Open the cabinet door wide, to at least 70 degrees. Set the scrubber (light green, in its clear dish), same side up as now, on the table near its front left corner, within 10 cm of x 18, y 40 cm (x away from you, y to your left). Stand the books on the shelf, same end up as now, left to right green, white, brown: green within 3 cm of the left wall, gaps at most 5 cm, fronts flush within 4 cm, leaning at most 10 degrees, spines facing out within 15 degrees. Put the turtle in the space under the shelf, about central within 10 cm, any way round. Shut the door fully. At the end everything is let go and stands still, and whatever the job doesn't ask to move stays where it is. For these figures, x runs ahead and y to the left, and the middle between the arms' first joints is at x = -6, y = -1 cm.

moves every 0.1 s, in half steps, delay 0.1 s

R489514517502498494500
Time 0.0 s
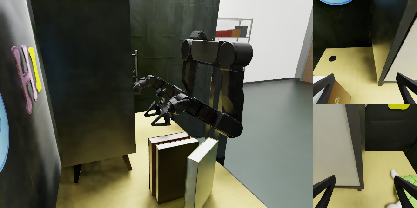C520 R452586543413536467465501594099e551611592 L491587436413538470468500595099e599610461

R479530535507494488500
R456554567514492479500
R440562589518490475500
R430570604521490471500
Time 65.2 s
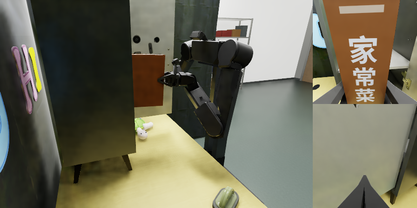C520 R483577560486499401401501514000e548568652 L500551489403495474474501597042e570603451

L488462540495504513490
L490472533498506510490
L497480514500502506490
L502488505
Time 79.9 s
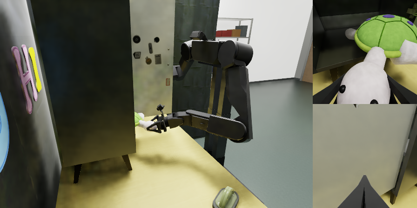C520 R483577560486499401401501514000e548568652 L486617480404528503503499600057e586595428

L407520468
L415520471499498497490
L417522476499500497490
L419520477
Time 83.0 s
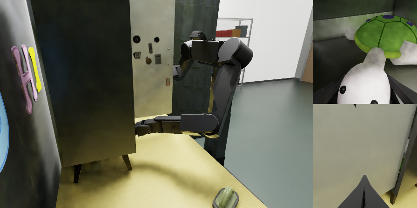C520 R483577560486499401401501514000e548568652 L447623471404528506506501600072e558590433

L502500501500500500514
hold
hold
hold
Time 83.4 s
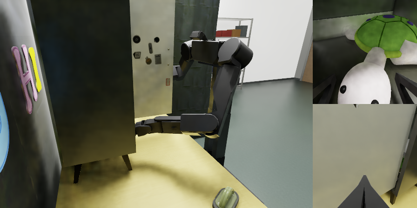C520 R483577560486499401401501514000e548568652 L447623471404528506506501600095e559590433

hold
L525494501
L552492498
L587490500
L605490498
L596484501
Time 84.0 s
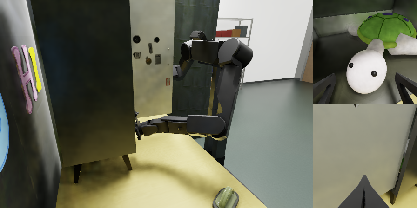C520 R483577560486499401401501514000e548568652 L461623469405530504504501600095e569591429

L578478503
L581468487501494504500
L596464469501488503500
L613460454502488501500
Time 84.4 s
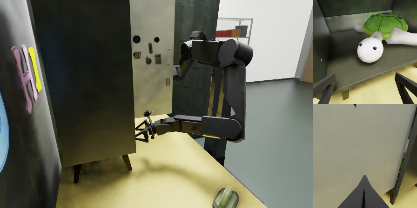C520 R483577560486499401401501514000e548568652 L475620466404529500501501600095e582591424

L615450440499488504500
L610440427501490504500
L605442421501492504500
L598444418501490504500
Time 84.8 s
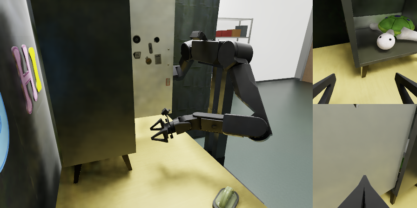C520 R483577560486499401401501514000e548568652 L496612451404528491491501600095e602584415

L593450419499488502500
L576456436499490502505
L563462449499492502505
L544472467502494501500
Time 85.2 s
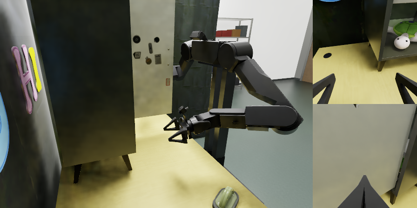C520 R483577560486499401401501514000e548568652 L513604435405527483482501598098e619569407

L534480476500496500500
L516488491
L508496501
L504498506
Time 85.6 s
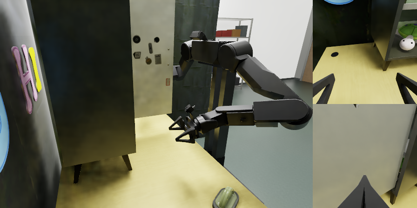C520 R483577560486499401401501514000e548568652 L518601430406526480479500598099e624563405

L504498506
L504498506
L504498506
L503498503
hold
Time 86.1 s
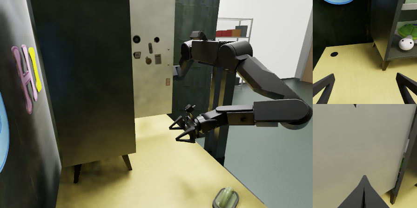C520 R483577560486499401401501514000e548568652 L518601431406526480479500598099e624563405

hold
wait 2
R508500477
R516498455
R528492434
